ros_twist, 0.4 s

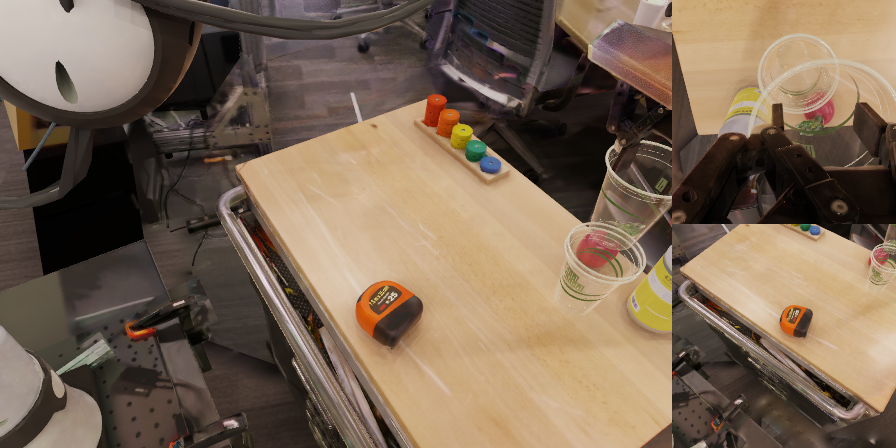R 716 -169 234, 0 -3 -100, 3 100 -3, 54. Camera 234 -357 595, 31 59 -74, 89 -46 0

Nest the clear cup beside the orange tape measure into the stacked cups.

twist: {linear: {x: 0.003, y: -0.013, z: -0.019}, angular: {x: 0.00, y: -0.01, z: 0.00}}
gripper: {position: 0.055}
